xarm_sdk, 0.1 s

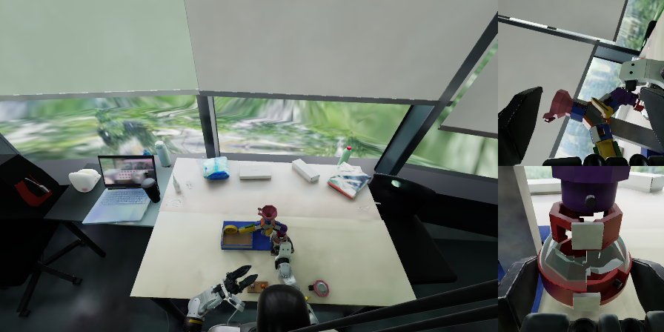R 416 -53 44, 99 5 -13, 5 -100 -3, 66. L 215 67 175, 48 -83 27, -1 -31 -95, 76. Camera -73 66 1016, 70 4 -71, 6 -100 0
right.set_servo_cartesian([415.7, -53.3, 44.2, -164.8, -82.4, -12.5])
right.set_gripper_position(689)
left.set_servo_cartesian([214.8, 67.2, 175.3, -74.4, -8.8, -152.3])
left.set_gripper_position(787)

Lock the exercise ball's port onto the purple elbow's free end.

right.set_servo_cartesian([415.8, -53.0, 48.8, -161.3, -82.1, -16.1])
right.set_gripper_position(265)
left.set_servo_cartesian([214.8, 67.2, 175.4, -74.3, -8.8, -152.4])
left.set_gripper_position(799)
